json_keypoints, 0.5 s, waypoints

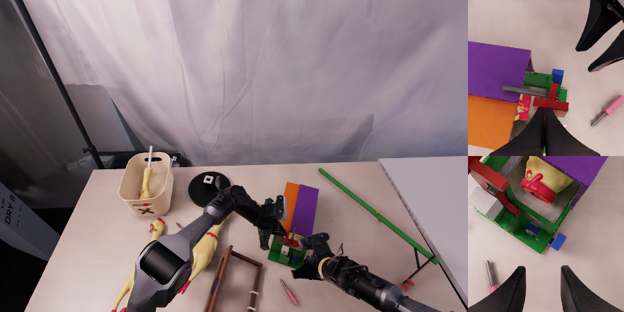R 220 -182 123, 45 5 -89, 20 -98 4, 27. L 302 -98 171, -13 -68 -72, -98 21 -2, 0. Camera -63 51 894, 70 -1 -71, -3 -100 -2
{"right": {"points": [166.6, -188.0, 230.0, 215.7, -158.6, 121.9, 225.0, -204.9, 123.9]}, "left": {"points": [318.0, -15.9, 256.9, 292.4, -95.8, 170.5, 312.0, -100.0, 170.8]}}

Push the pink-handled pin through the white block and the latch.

{"right": {"points": [134.5, -160.4, 210.8, 163.9, -121.7, 98.4, 181.9, -166.2, 98.1]}}
